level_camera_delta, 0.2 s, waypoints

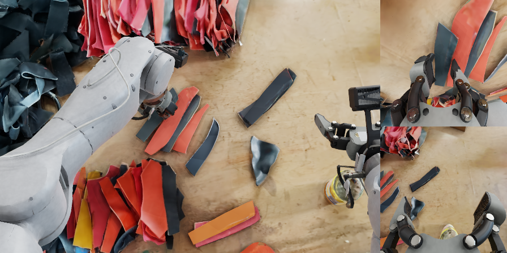R 297 821 260, -10 57 81, 99 2 12, 121. L -69 1002 319, 7 100 -2, 88 -7 -47, 28. Camera 1025, 0 96 27, 100 0 0

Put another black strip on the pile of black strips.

L506469504502501498498
